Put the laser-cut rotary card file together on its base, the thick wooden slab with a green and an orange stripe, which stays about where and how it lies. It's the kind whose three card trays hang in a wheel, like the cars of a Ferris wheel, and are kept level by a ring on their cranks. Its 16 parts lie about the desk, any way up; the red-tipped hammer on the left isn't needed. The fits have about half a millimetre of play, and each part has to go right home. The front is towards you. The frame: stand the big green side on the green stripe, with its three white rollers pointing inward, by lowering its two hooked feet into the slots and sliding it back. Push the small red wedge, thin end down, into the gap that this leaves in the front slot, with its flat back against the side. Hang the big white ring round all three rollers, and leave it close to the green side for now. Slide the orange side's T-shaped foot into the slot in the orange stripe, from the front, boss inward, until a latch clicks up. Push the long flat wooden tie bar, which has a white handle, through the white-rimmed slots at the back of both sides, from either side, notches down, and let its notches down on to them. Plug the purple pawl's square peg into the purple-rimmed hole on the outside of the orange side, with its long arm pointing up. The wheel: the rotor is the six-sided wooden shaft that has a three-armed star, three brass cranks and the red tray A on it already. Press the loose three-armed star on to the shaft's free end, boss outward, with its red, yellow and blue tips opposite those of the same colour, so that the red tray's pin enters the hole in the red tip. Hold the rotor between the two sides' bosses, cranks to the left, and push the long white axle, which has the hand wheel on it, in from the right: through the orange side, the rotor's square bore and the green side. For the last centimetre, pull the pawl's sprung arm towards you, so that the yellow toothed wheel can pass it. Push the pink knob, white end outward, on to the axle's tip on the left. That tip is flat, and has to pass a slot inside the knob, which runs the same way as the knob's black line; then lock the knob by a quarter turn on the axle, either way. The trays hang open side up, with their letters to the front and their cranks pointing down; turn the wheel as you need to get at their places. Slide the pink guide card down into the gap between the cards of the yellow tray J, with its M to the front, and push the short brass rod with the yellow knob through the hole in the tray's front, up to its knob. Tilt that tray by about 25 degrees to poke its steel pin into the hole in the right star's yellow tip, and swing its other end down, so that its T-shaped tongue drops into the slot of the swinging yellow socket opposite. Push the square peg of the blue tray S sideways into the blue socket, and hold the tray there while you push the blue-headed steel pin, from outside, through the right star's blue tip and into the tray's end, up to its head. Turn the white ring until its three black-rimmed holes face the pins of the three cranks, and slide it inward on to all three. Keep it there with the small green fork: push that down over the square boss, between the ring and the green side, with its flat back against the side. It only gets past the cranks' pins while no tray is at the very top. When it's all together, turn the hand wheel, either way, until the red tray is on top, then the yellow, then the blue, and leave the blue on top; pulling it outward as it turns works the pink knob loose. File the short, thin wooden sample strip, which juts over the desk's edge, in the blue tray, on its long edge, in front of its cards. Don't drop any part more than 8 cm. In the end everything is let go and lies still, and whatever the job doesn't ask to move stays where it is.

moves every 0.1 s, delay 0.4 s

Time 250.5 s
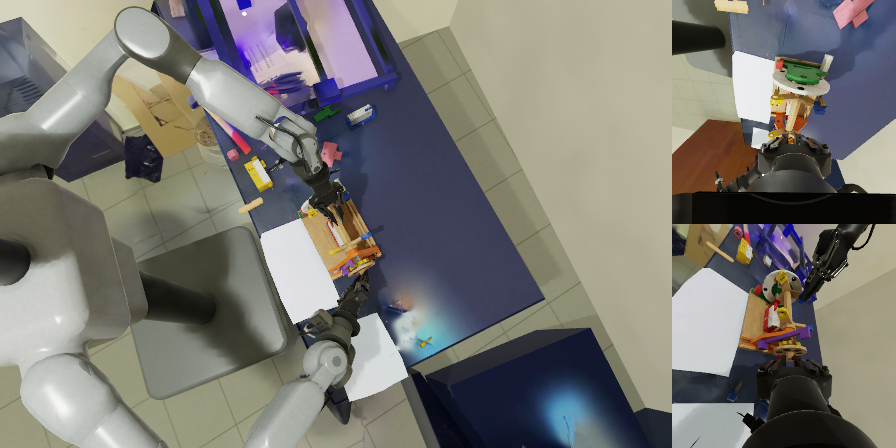C576 R525803290532561573562429532019e451717168 L509788318533582454578503562014e410689390

L506496480488494495500
L505497484491495496500
L503496490495497497500
L502497492496498498500
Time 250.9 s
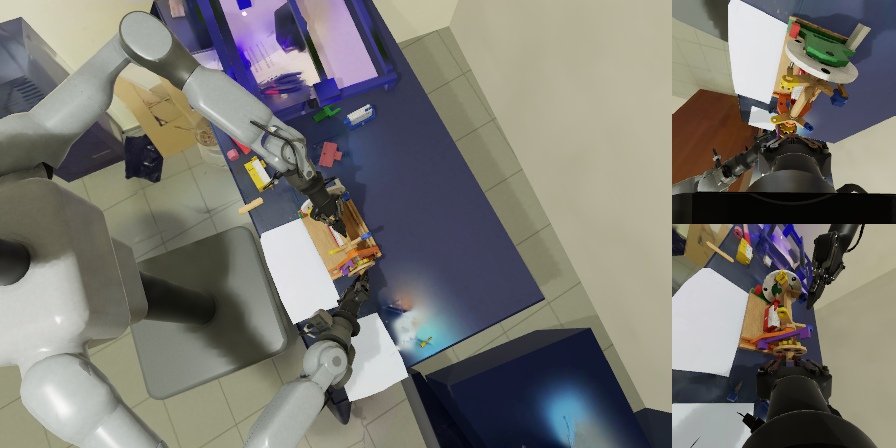C576 R525803290532561573562429532019e451717168 L513785307549565442570510571000e407699393

L504496493495497497500
L503497492495498497500
L501499493496498498500
L503497494496498498500
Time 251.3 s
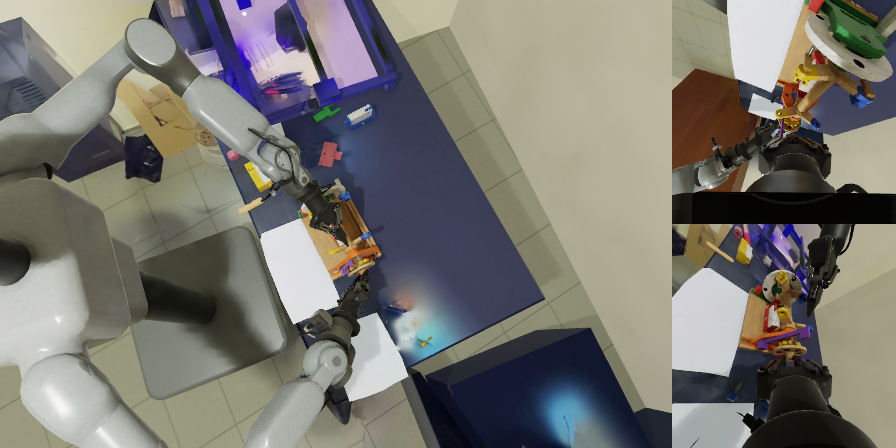C576 R525803290532561573562429532019e451717168 L515785303555558439567514573000e406705394

L503497493496498498500
L503497494496498498500
L502497495497499499500
L501498496
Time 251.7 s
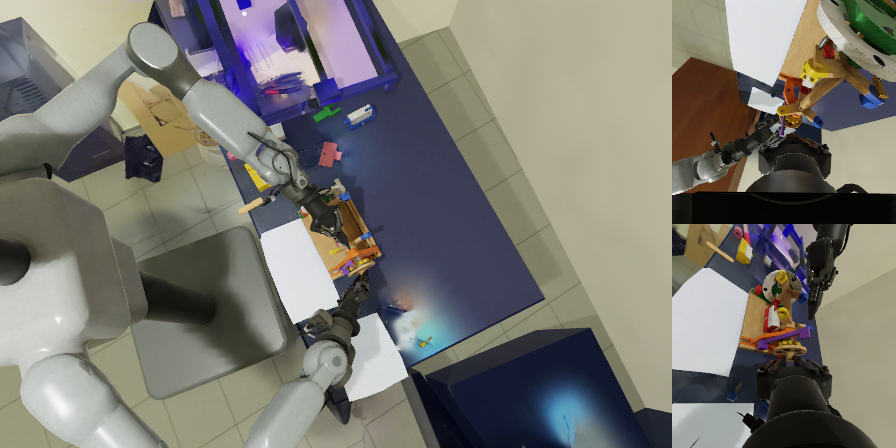C576 R525803290532561573562429532019e451717168 L515784300558552438565516574000e405708394

L502497498
L501498498
L501498498
L501498498
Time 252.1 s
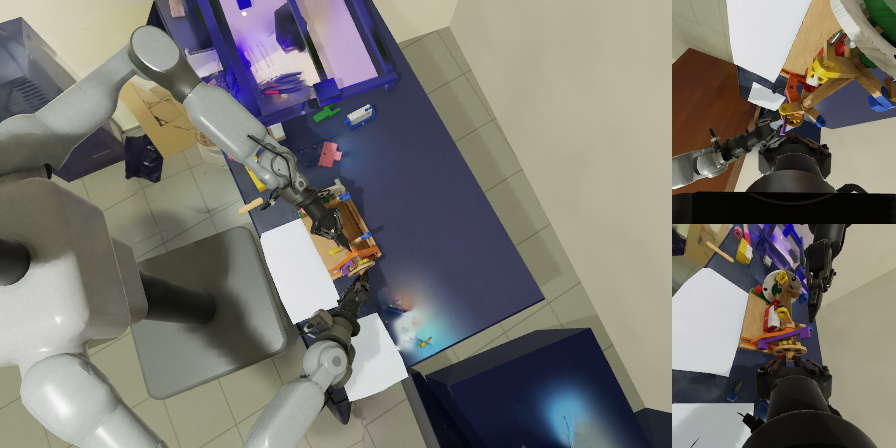C576 R525803290532561573562429532019e451717168 L516784299560549437564518575000e405710394

L501498498
hold
hold
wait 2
L507506493500499499500
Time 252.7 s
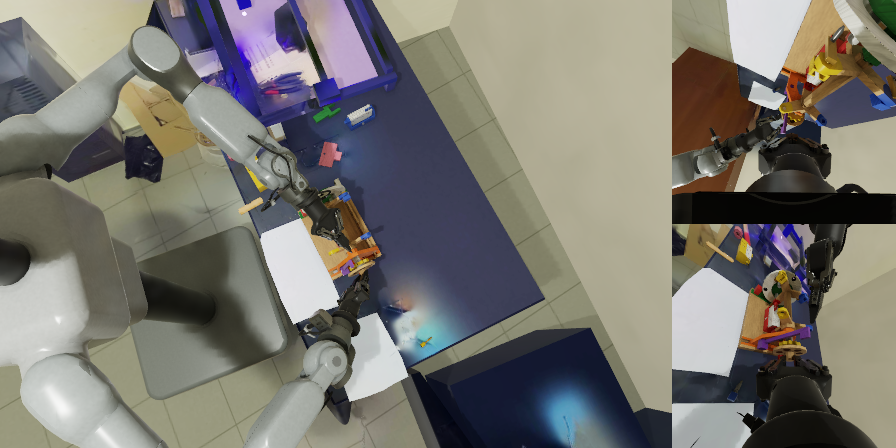C576 R525803290532561573562429532019e451717168 L516783299560549437564518575000e406710393

L514511486
L505512484
L497507489
L489503491
L483502489
L480501491
L480502491
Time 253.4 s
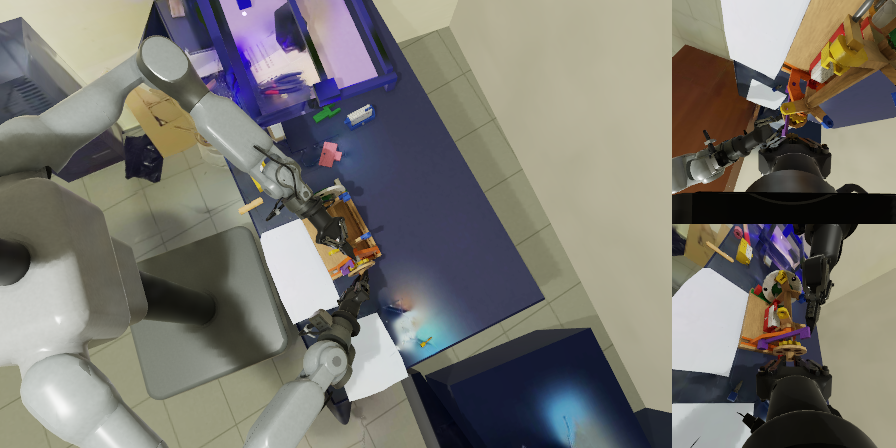C576 R525803290532561573562429532019e451717168 L519786294561548438563517576000e409713390

L487502494
L494502497
R498500505 L498501500
R496500509 L498501500
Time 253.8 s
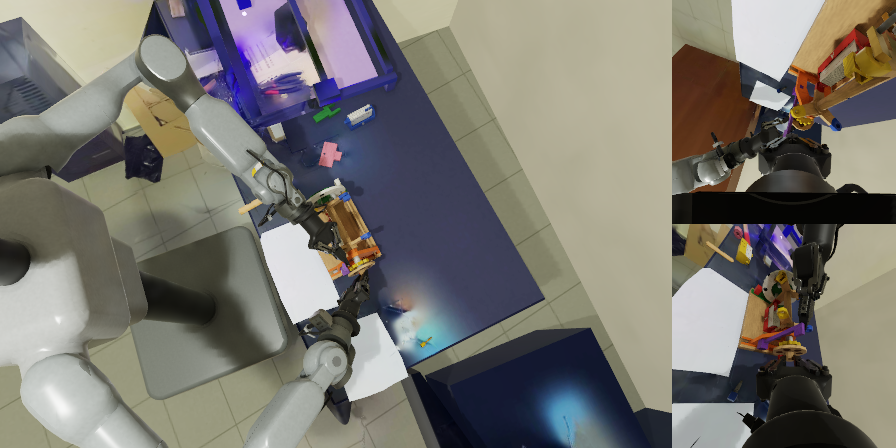C576 R525803290532561573562429532019e451717168 L513787290562548438563517576000e408713391

R493500513 L498501500
R492500514 L498501500
R493500512
R493500510
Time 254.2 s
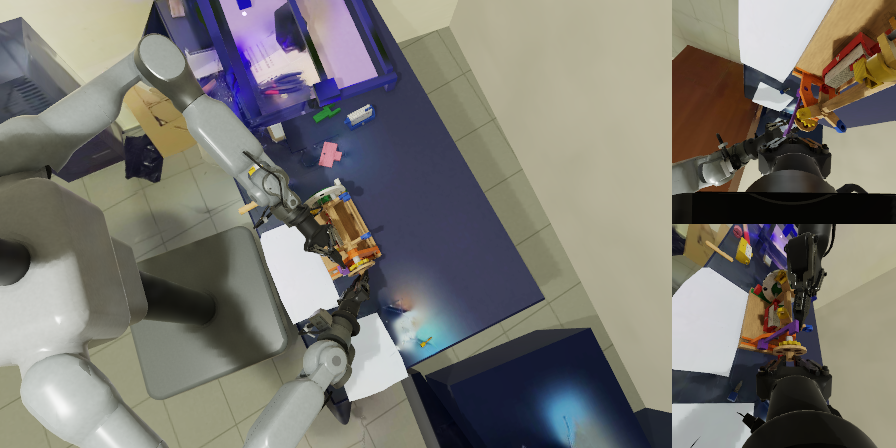C576 R525803291532561573563429532019e451717168 L512787289561548438563518576000e407713391

R497500503 L508501505
R497500502 L517501510
R497500502 L523500513e504506495
R497500503 L523499511e504507495
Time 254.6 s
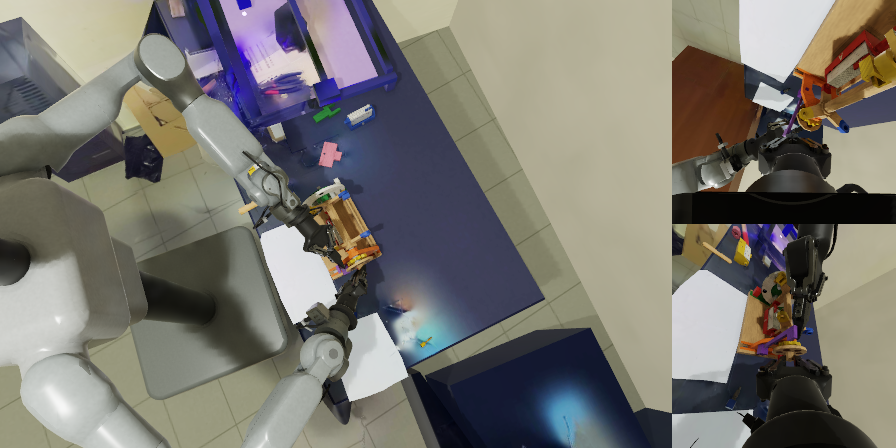C576 R524803294532561573562429532019e452717170 L512787289561548437563518575000e408713391

R498500502 L516499507
R498500502 L504496507
L496494507
L495493508
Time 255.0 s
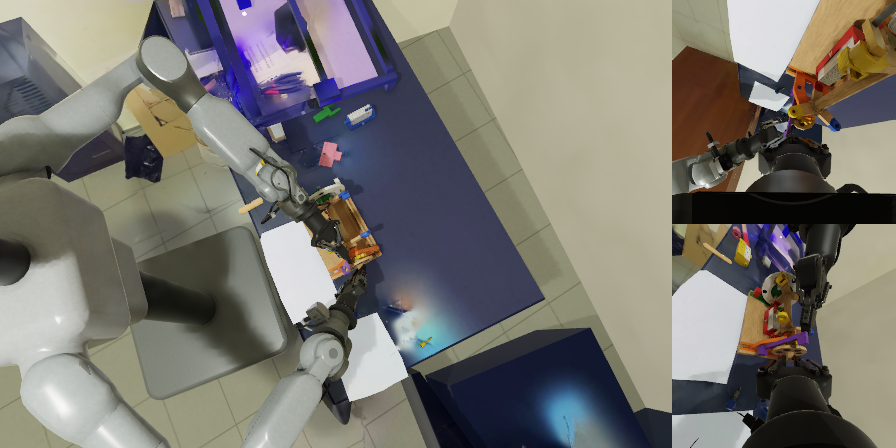C576 R524803294532561573562429532019e452717170 L518787293561549437563518575000e408714391

L496494506
L497495505
L497495504
L497496505
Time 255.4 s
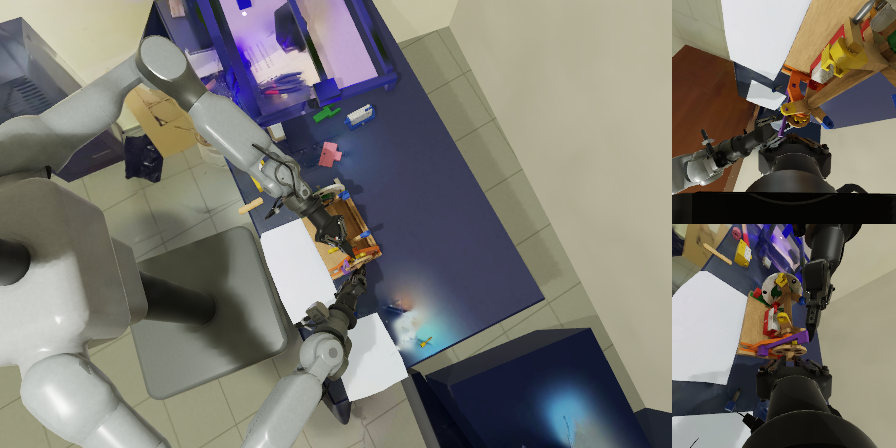C576 R523803295532561573562429532019e452717170 L519786296561548438563518576000e407714391

L497496505
L498496505
L499497502
hold
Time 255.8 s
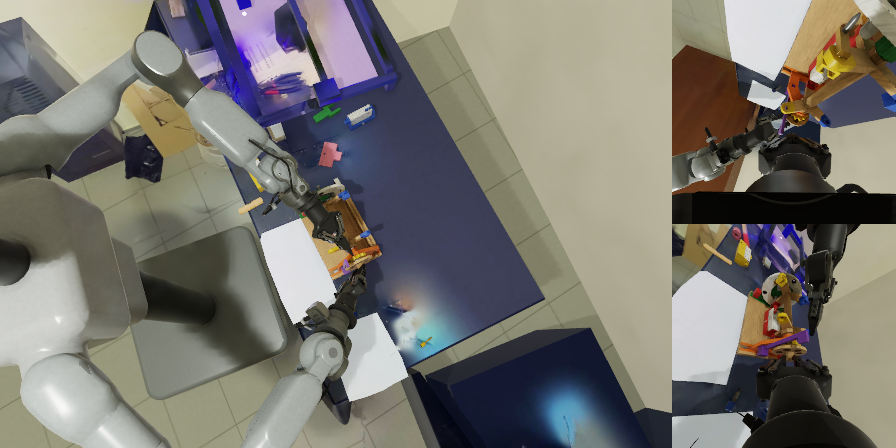C576 R523803295532561573562429532019e452717170 L517785297561548437563518575000e406713393

hold
hold
hold
L490499512503501501500
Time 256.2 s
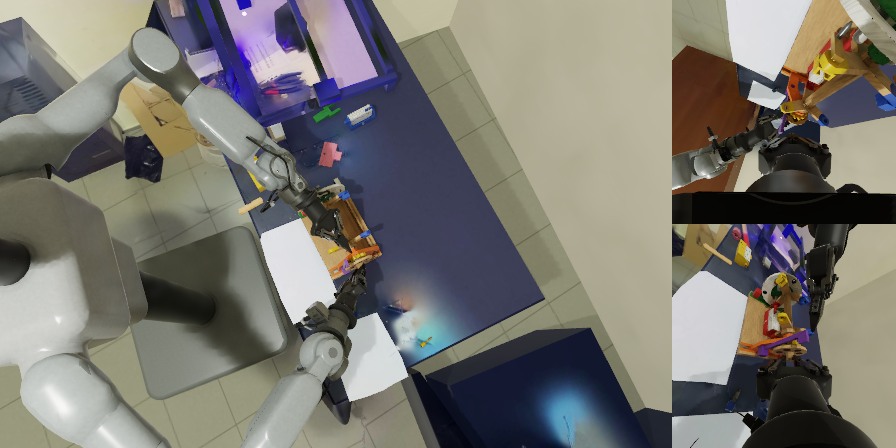C576 R523803295532561573562429532019e452717170 L516784298561548437563518575000e403711395

L479500522504503501500
L474499527504503501500
L482501516503502502500
L482499514503502502500
L477498519504503501500
L474500527504503502500e472494516
L483500516503502502500e481499510
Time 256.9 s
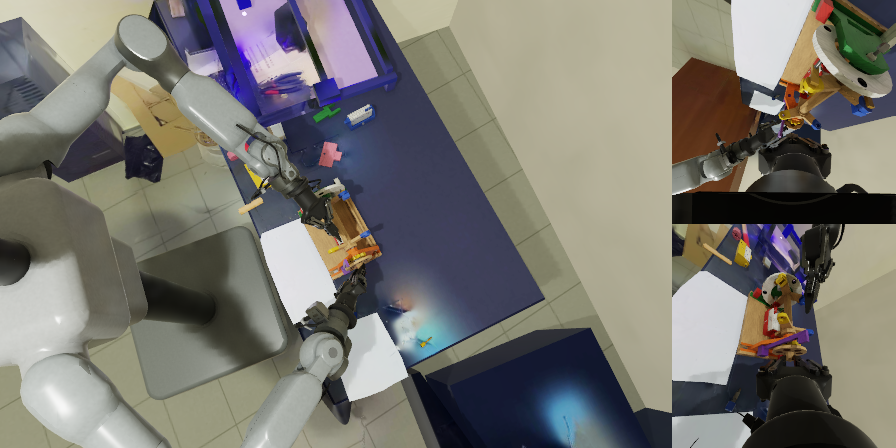C576 R523803295532561573562429532019e452717170 L509784307558553438565515574000e397708400

L484498515502502501500
L477498518503503501500
L474500527505502502500
L483499515503502501500
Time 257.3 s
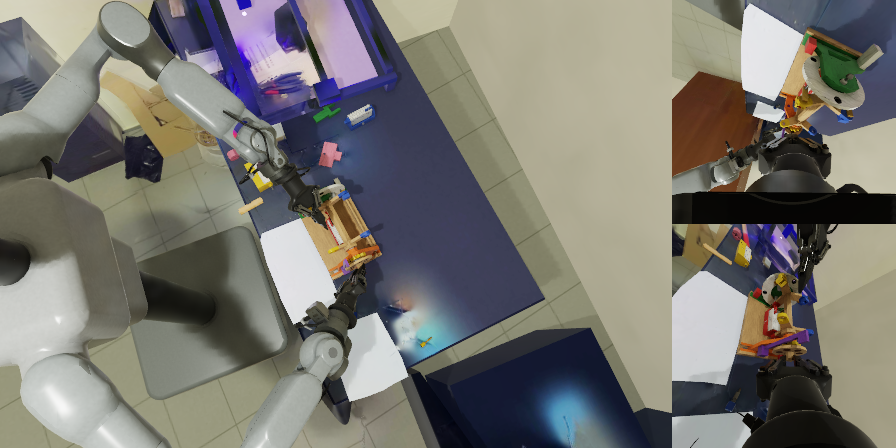C576 R523803295532561573562429532019e452717170 L500784315555558439568512573000e389705404

L483499515502503501540
L477500520503503502540
L475500528505502502535
L483499515503502501515e480500505
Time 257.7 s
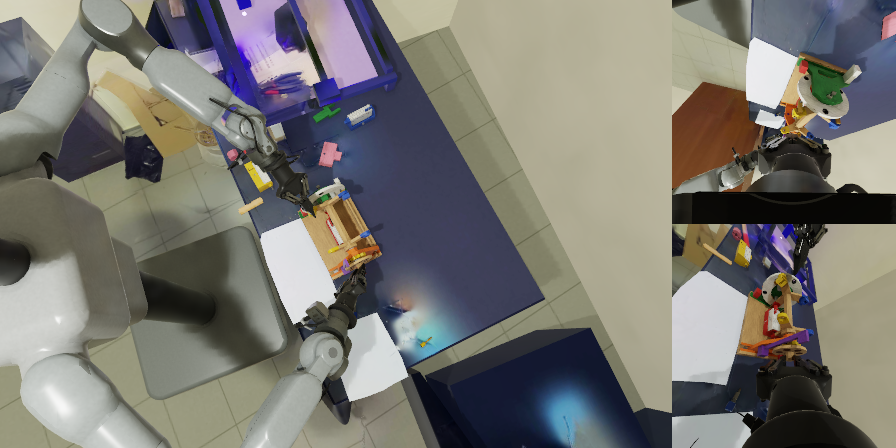C576 R523803295532561573562429532019e452717170 L492784323552562441570510571000e381702408

L483499515503502501500e480502505
L478501519503503502500
L475501526504503502500
L484500517503502501500
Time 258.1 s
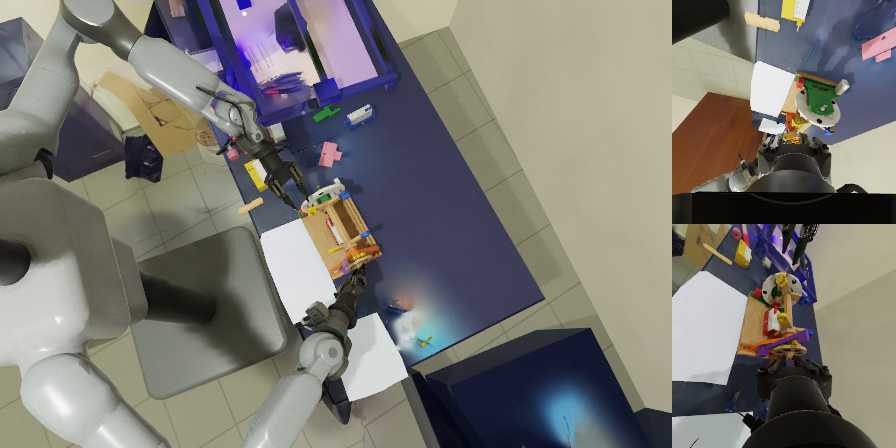C576 R523803295532561573562429532019e452717170 L483784332548566442572508569041e372700411

L484503516503501501500
L478507519503503502500
L474510526504503502500
L485506517503501501500e483504501
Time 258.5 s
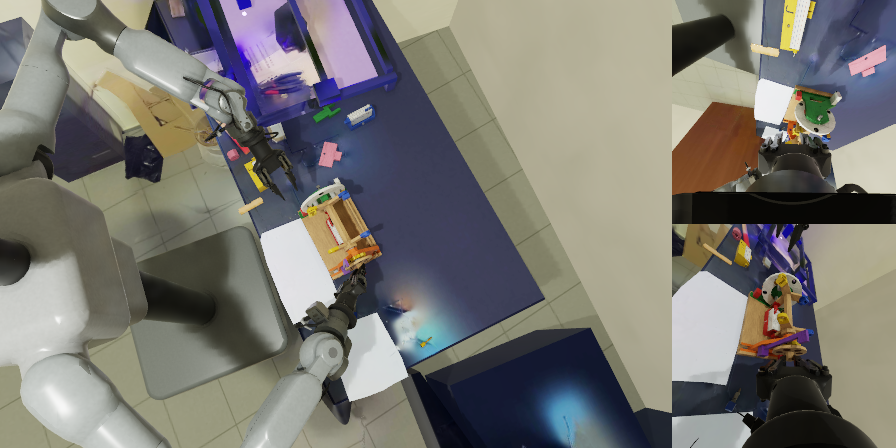C576 R523803295532561573562429532019e452717170 L474785341544570444575506566043e362699413

L485508515502501501500e484506501
L480512517503503501500
L477517524504502502500
L485511515
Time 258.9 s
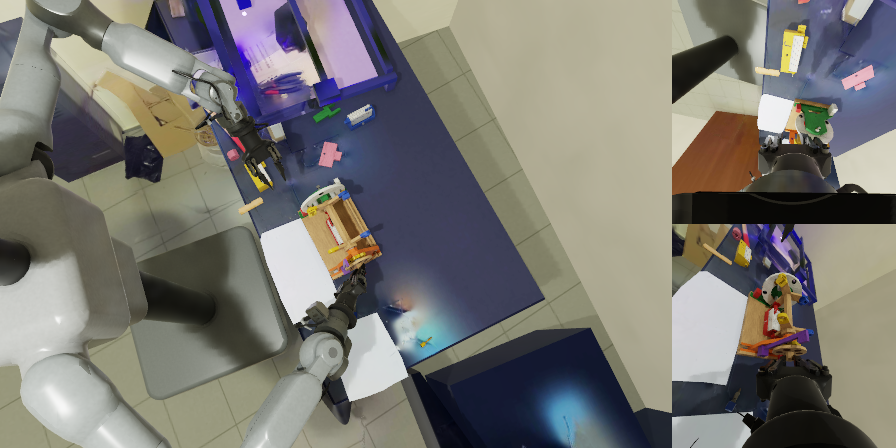C576 R523803295532561573562429532019e452717170 L466788348540574446577505564043e356699414

L486511515502501501500
L482515519503503501500
L478519524504502502500
L486512516
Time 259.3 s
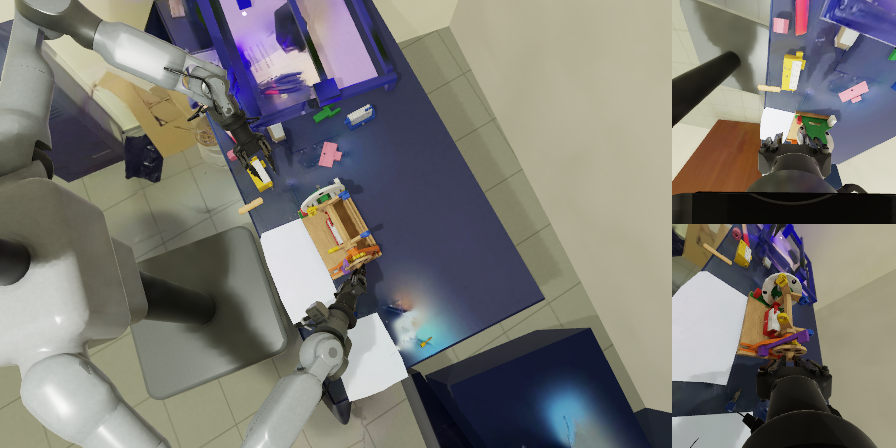C576 R523803295532561573562429532019e452717170 L458793355537577448579504562043e349700414

L485512515502501501500
L481516519503503502500
L476521524503502503500
L485514515e489507499
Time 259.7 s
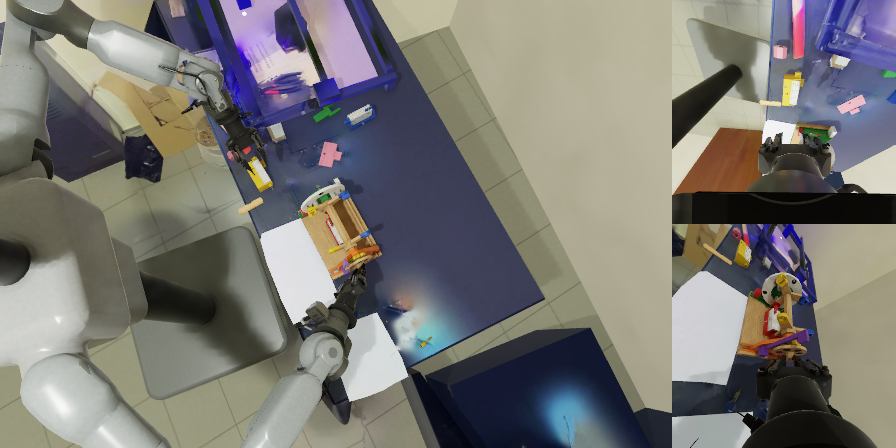C576 R523803295532561573562429532019e452717170 L451798362534580451580502559043e345700414

L484514516503501501500e488507498
L482515519504502501500
L478518523503502502500
L484513515
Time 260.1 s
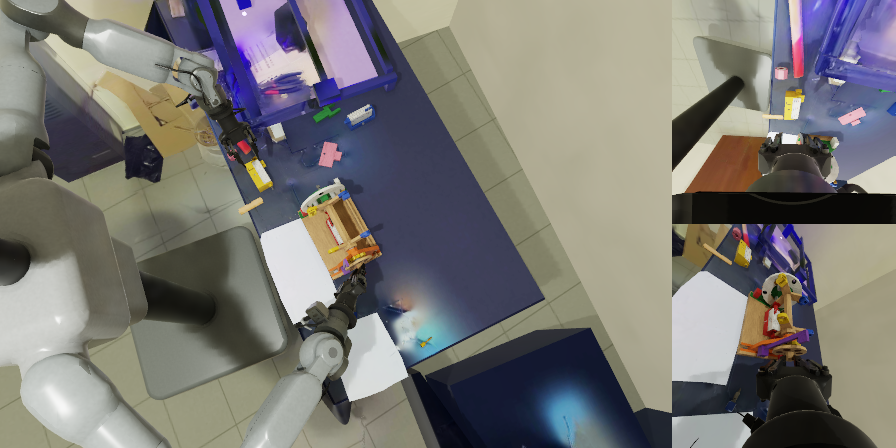C576 R523803295532561573562429532019e452717170 L443805370531583453582502557043e340701413

L484514516503501502500
L481517519504503502500
L477519522503502502500
L484514516
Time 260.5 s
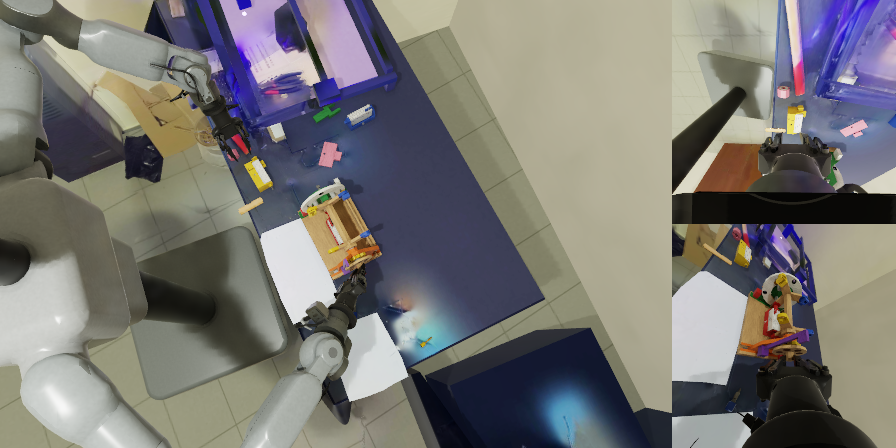C576 R523803295532561573562429532019e452717170 L437810377528585456584501554043e337703413

L486511513502501501500
L488510512503502501500
L488510511
L490508509501501501500
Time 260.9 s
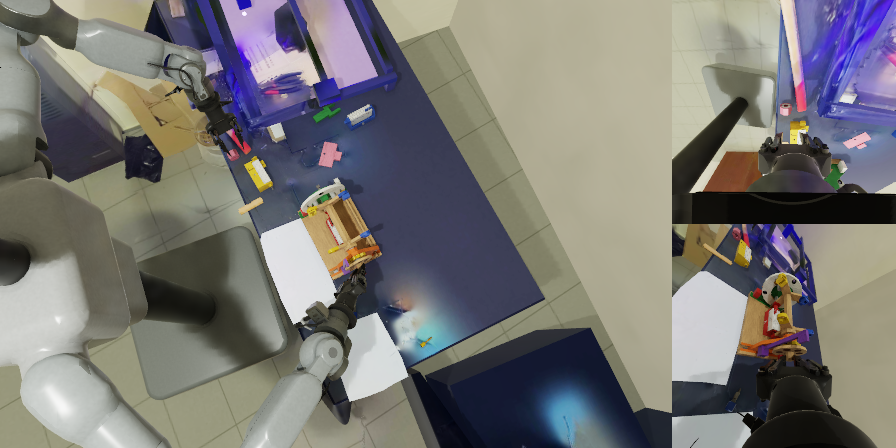C576 R523803295532561573562429532019e452717170 L429817384525588459585500552043e334703412

L491507508
L493506506
L494505505501500501500
L495504505
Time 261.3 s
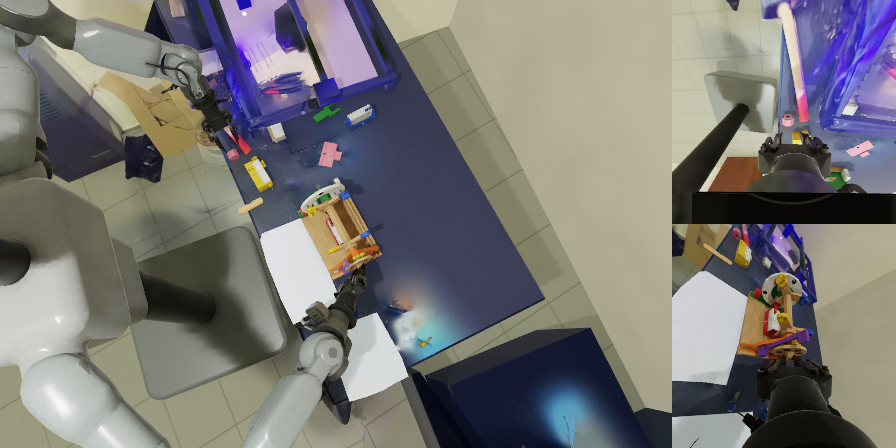C576 R523803295532561573562429532019e452717170 L425820388524589461587499550043e333703412

L496504504
L496504504501501500500
L495504505
L497502503
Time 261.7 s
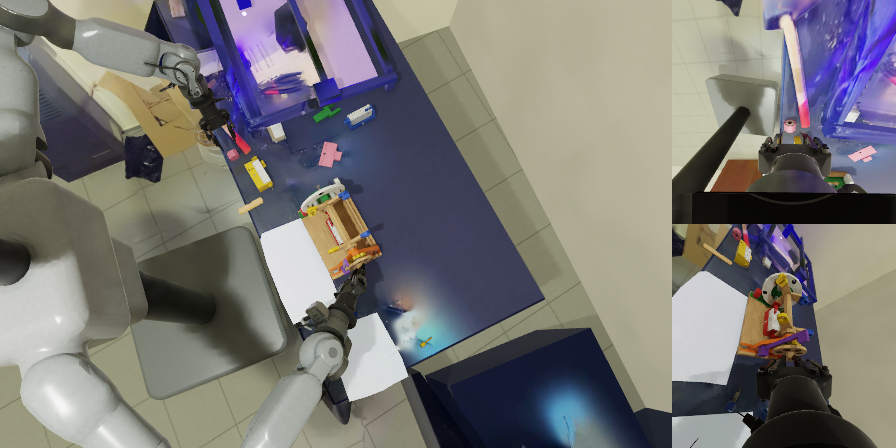C576 R523803295532561573562429532019e452717170 L423822390523590462587499550043e333703412

L498502502
hold
hold
hold
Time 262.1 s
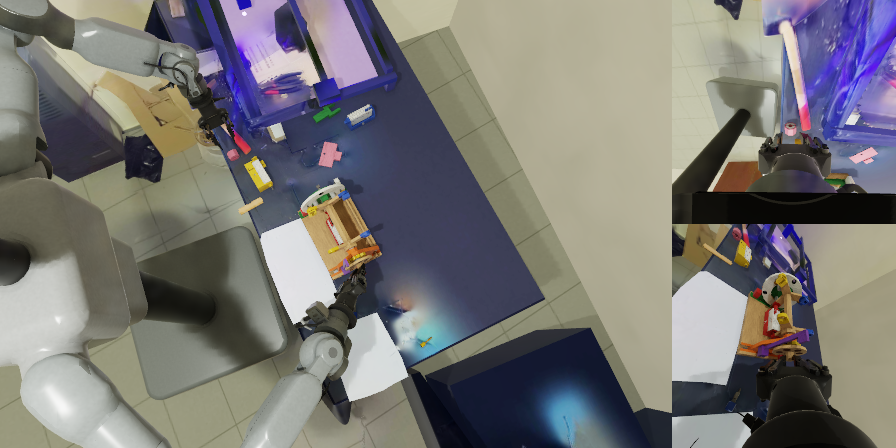C576 R523803295532561573562429532019e452717170 L422823392522590462587499549043e332703412

hold
L502507497
L503513494500500501500
L502514493
L502511495
L501507497
L501506497
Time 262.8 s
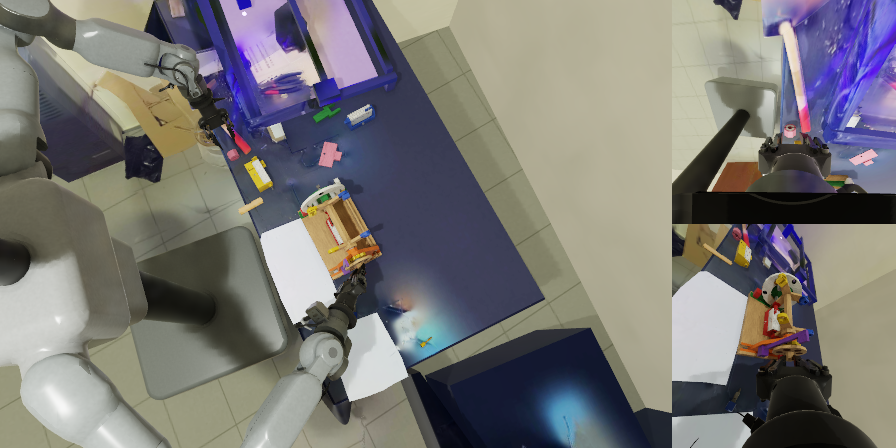C576 R523803295532561573562429532019e452717170 L422826391522590462587499549043e334703412

L502505498
L501506497
L502505497
L501505497
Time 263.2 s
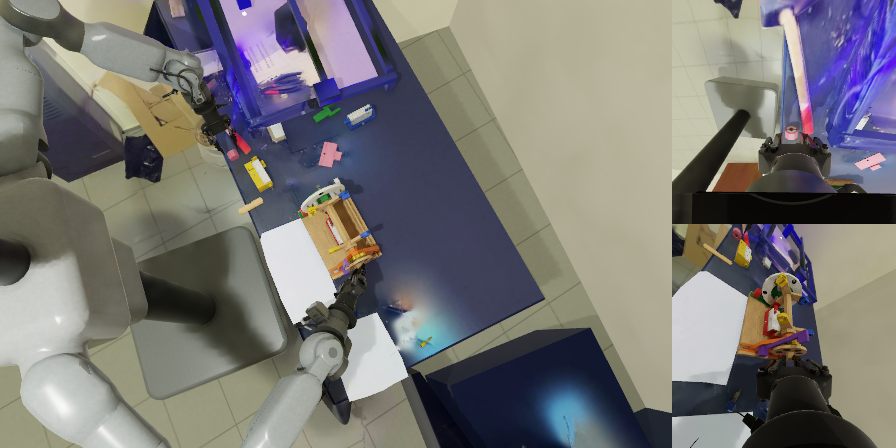C576 R523803295532561573562429532019e452717170 L423829390522590463587499549043e337704413

L502505497
L501504498
L500502499500500500460
L500500500500499500460
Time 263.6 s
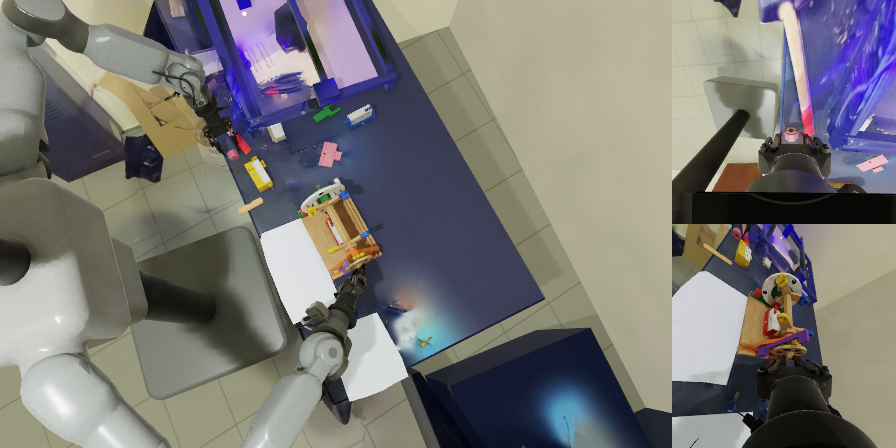C576 R523803295532561573562429532019e452717170 L423831389521590463587499549043e339705413

L500500499499500500469
L500500499499500501470
L500500500500500501470
hold
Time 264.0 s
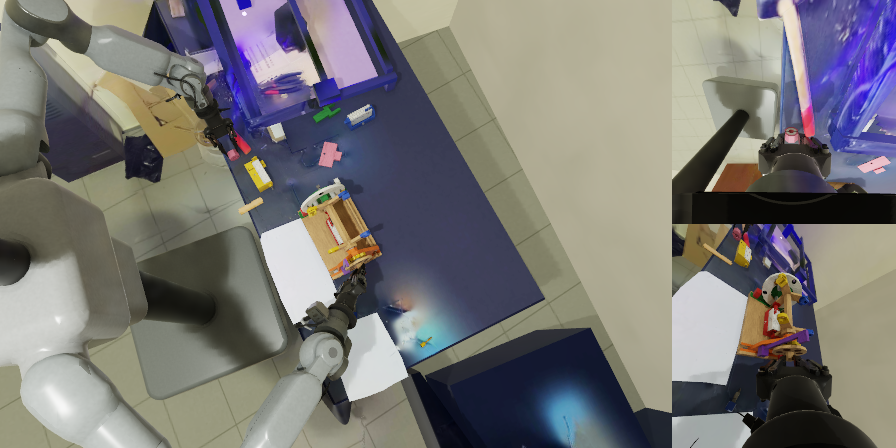C576 R523803295532561573562429532019e452717170 L424832388522590463587499549032e340705413

hold
hold
hold
L502486498
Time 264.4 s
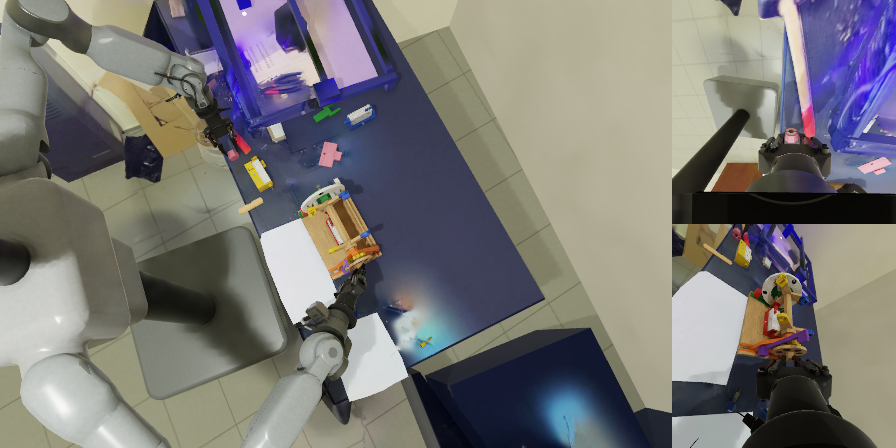C576 R523803295532561573562429532019e452717170 L423832388521590462587500549032e340705413

L505471497
L518469493
L528476489
L529481486
L530482486
L531484486
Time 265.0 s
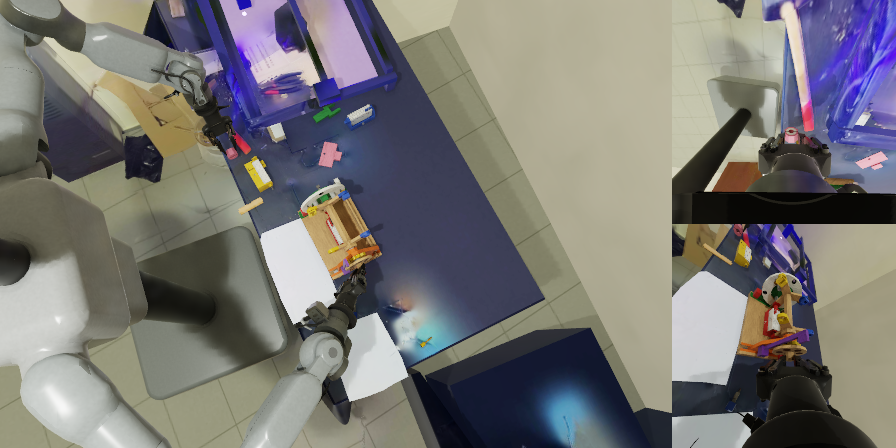C576 R523803295532561573562429532019e452717170 L424826388520590462587501549032e338704413

L532485485500502499490
L532487486
L533488487
L532489487
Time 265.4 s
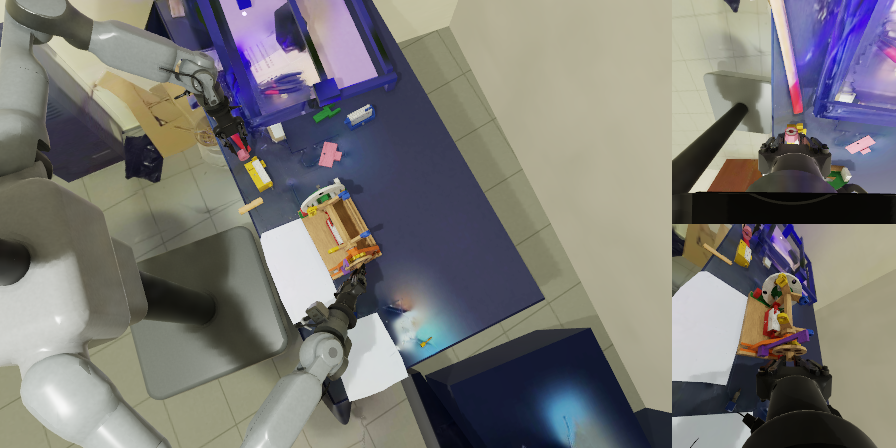C576 R523803295532561573562429532019e452717170 L436819382521590462587501549032e344703413

L532489487
L533489487e525506497
L533489488e525507497
L532491487500501500490
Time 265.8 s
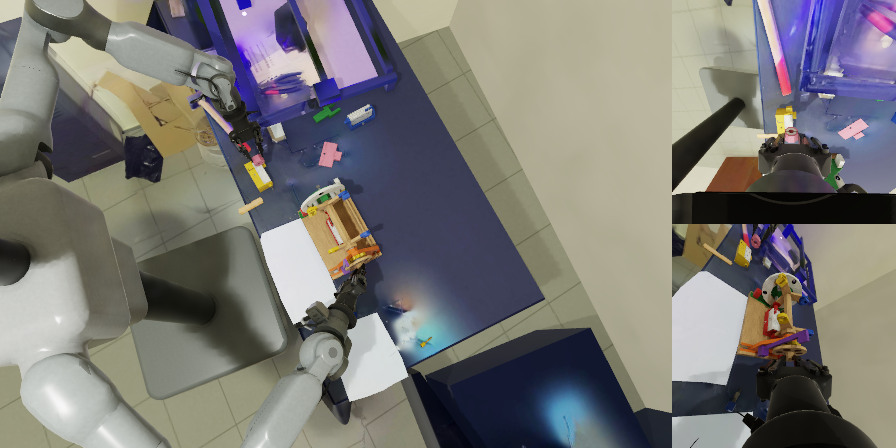C576 R523803295532561573562429532019e452717170 L448814376520590462588501548032e354703414

L532491486
L533490487
L533490488
L533490488
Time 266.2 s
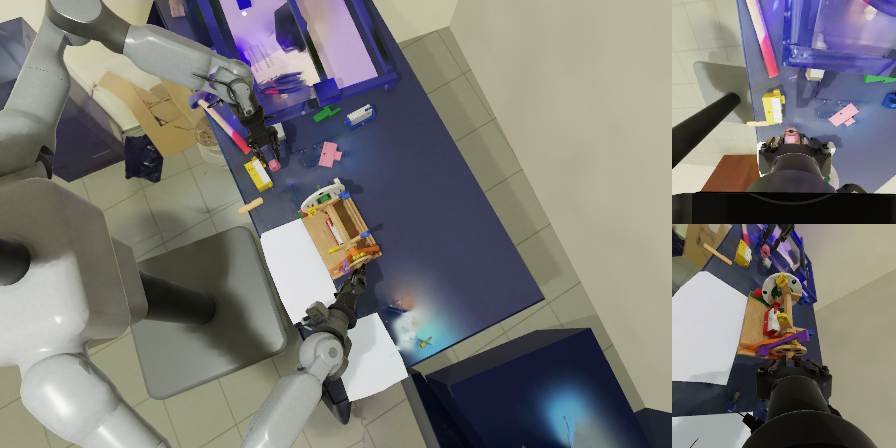C576 R523803295532561573562429532019e452717170 L461810370520590462588500547032e365704412

L530490488
L520493494
L516494496
L515495496500500500490
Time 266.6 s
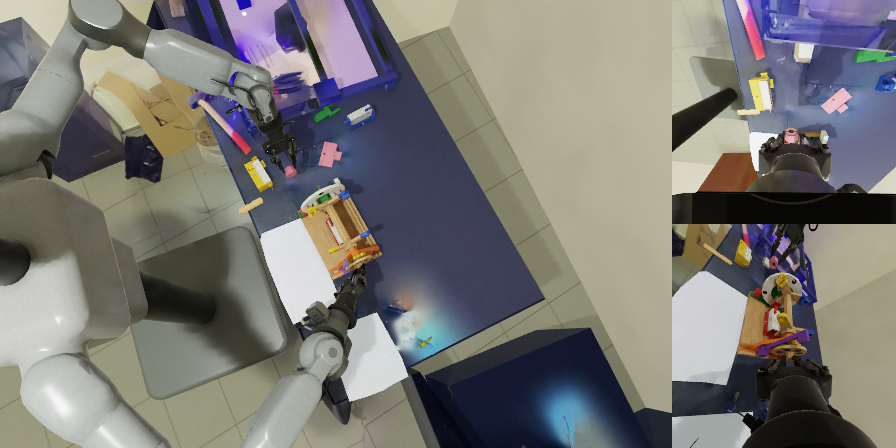C576 R523803295532561573562429532019e452717170 L475807363519590462588501547032e377704409

L516494493
L514495496
L511496497
L509496498e505505497
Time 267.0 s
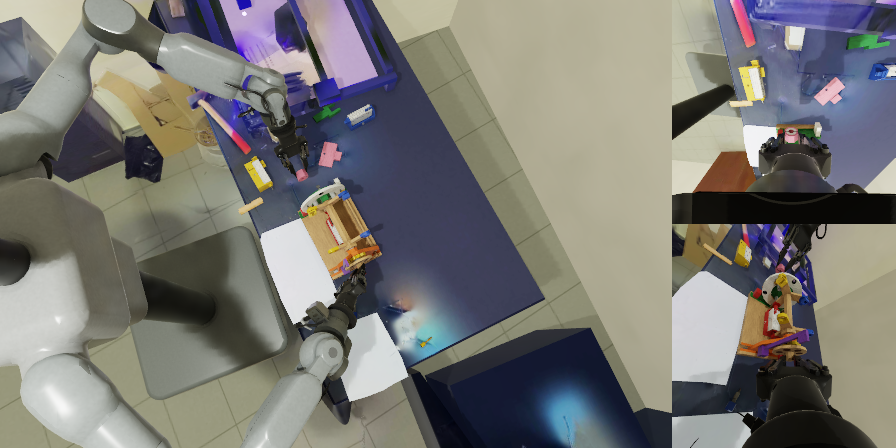C576 R523803295532561573562429532019e452717170 L481805360519590462588501547032e383704407

L507496498e504505498
L506498498
L505499498
L505498498
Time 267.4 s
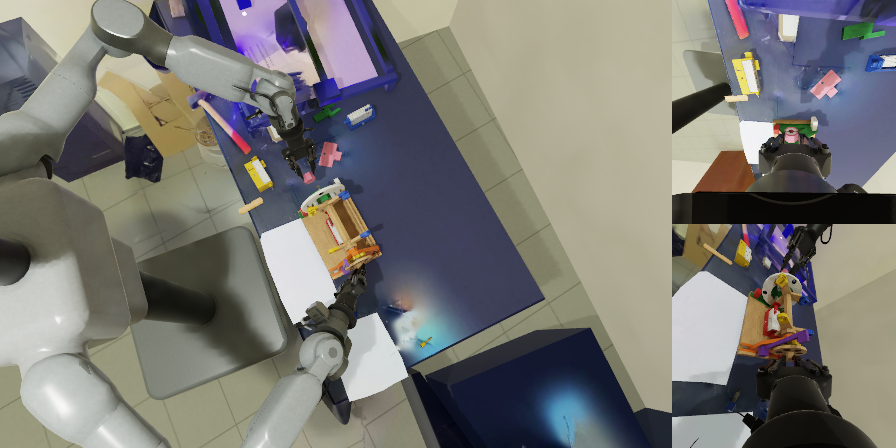C576 R523803295532561573562429532019e452717170 L486803358519591462589500546032e388705405

L505498498
L503499499
L502499500
hold
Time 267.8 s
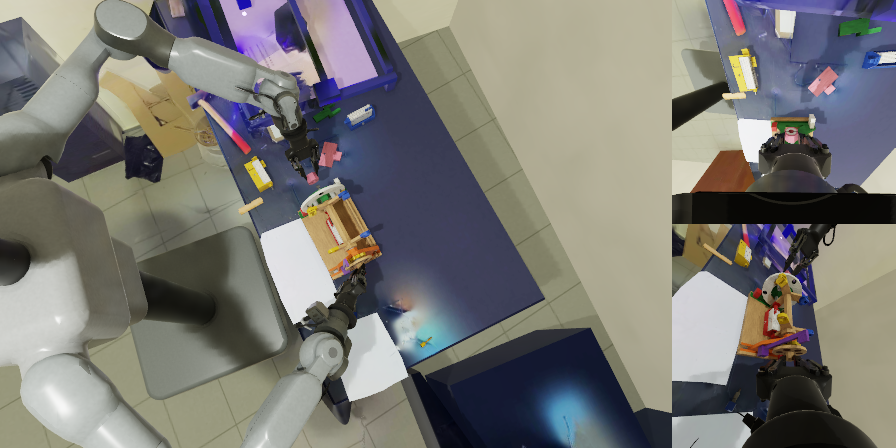C576 R523803295532561573562429532019e452717170 L489803357520590462589500546032e389705404

hold
hold
L502500496499501500490
L504500492
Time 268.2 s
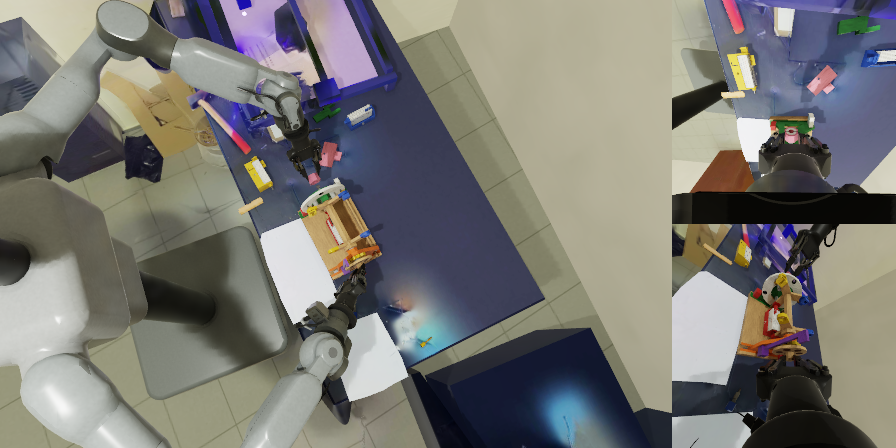C576 R523803295532561573562429532019e452717170 L490802357520590462589500546032e391706404

L504500491
L503500494
L502500496
L502501496
L503500496
L503500496
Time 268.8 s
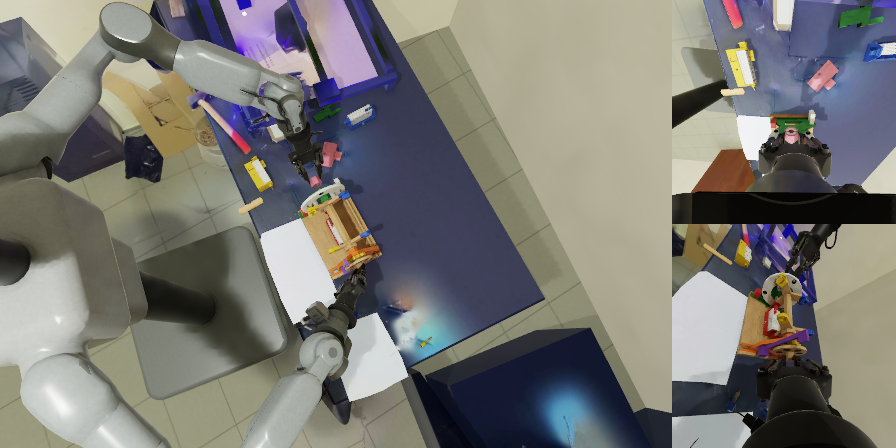C576 R523803295532561573562429532019e452717170 L491802354519590461589501545032e392706403

L502500496
L501500497
L502500496
L502500495
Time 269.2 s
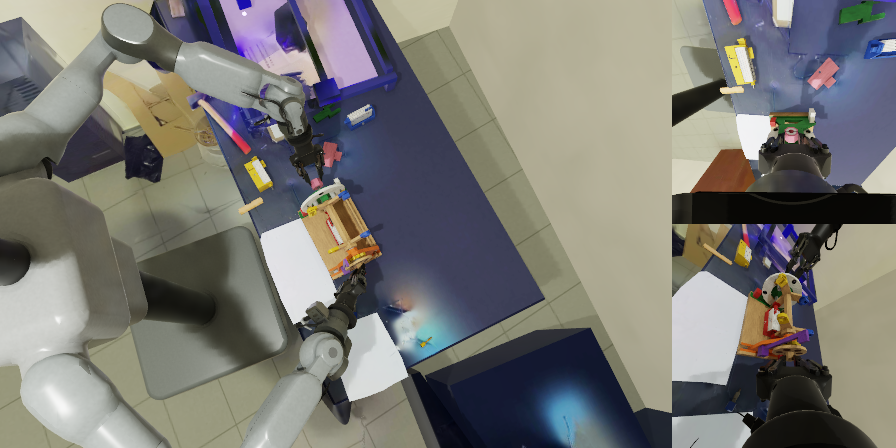C576 R523803295532561573562429532019e452717170 L492802353519590461589500545032e393706403

L502500496
L502500496
L502500495
L502500494
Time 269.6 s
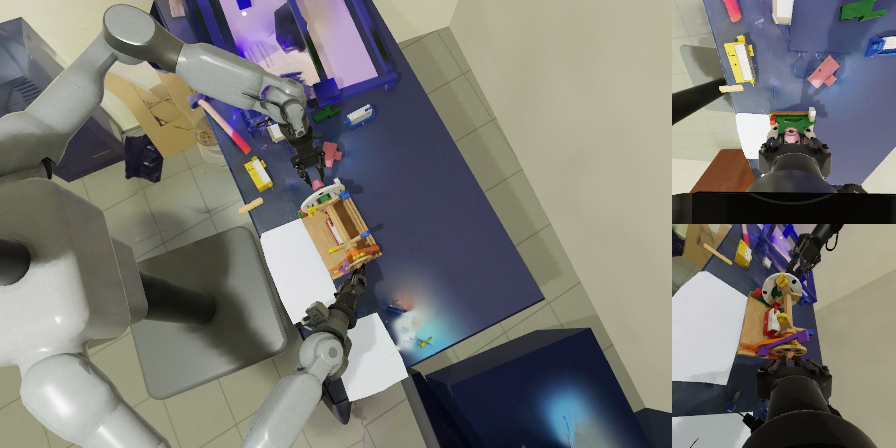C576 R523803295532561573562429532019e452717170 L492802352519590462589500546032e394706402

L501500496
L501499497
hold
hold
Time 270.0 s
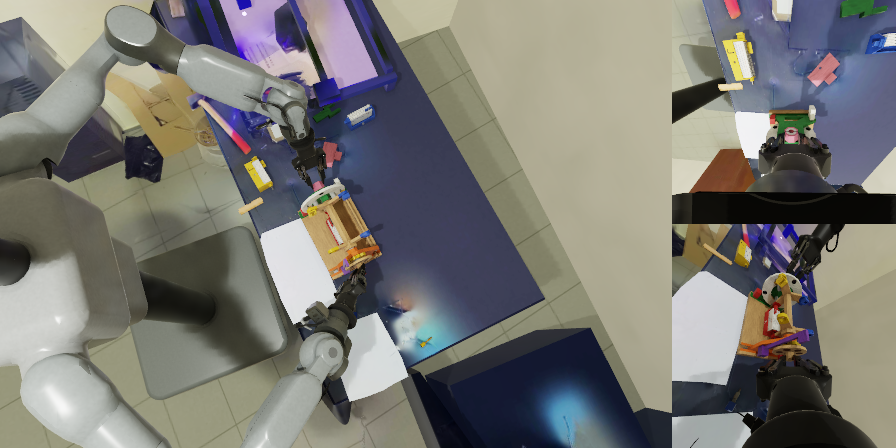C576 R523803295532561573562429532019e452717170 L493803351519590462589500546032e394706402

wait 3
L500499499503500493490
L500499499506501487490
L499499499508501484490
L499499499508501484490
L499499498508500485490
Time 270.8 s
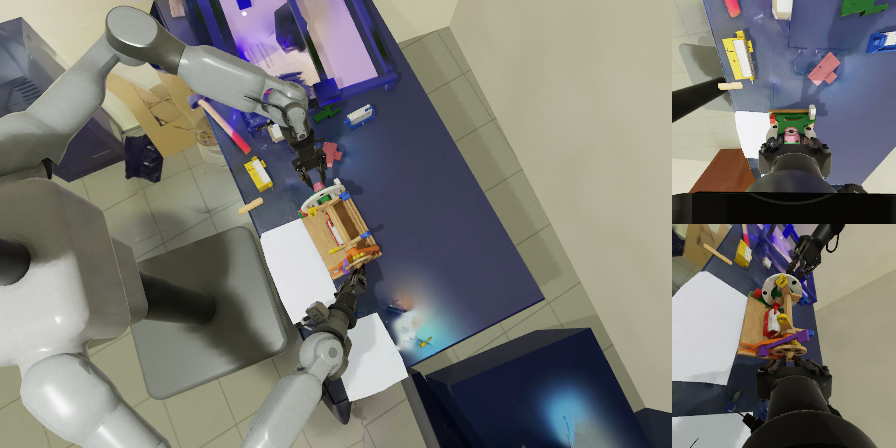C576 R523803295532561573562429532019e452717170 L493803350521590462589499546032e394707402

L499500498507500485490
L499500499508501485490
L499499499508501485490
L499500498508500484490
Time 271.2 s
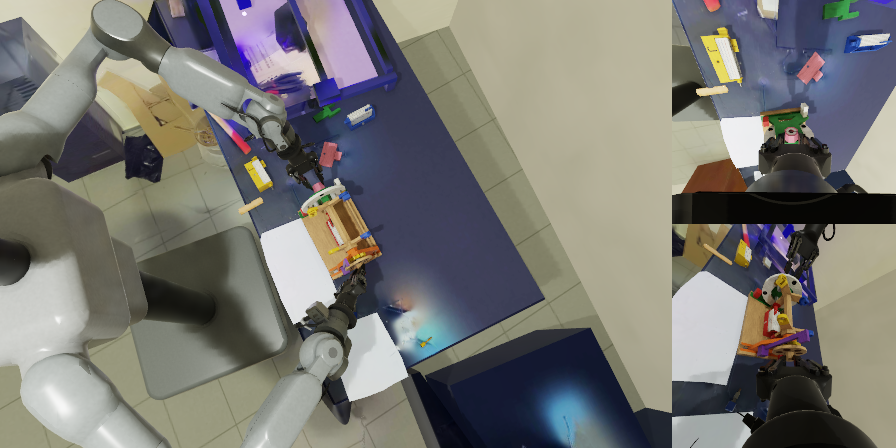C576 R523803295532561573562429532019e452717170 L494803350540587472586475544032e385708406

L499500499507500484490
L499500499507501485490
L499500499508501485490e499498500
L499500499508500485490e504497499
